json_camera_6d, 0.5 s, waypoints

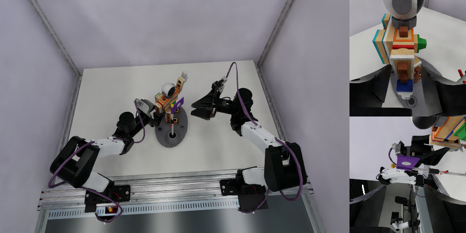R 81 -35 837, -97 -21 13, 4 38 93, 76. L -74 -32 966, 66 -63 40, 75 57 -34, 57. Camera 974, -1 -51 -86
{"right": {"position": [0.081, -0.035, 0.837], "rotation": [0.239, -0.903, 0.356, 0.040, 0.376, 0.926], "gripper": 0.076}, "left": {"position": [-0.074, -0.032, 0.966], "rotation": [0.016, -0.525, -0.851, 0.751, 0.568, -0.336], "gripper": 0.057}}

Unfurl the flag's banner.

{"right": {"position": [0.107, -0.022, 0.839], "rotation": [0.235, -0.970, -0.061, 0.162, -0.023, 0.986], "gripper": 0.076}, "left": {"position": [-0.099, -0.003, 0.956], "rotation": [0.027, -0.549, -0.836, 0.747, 0.567, -0.348], "gripper": 0.058}}
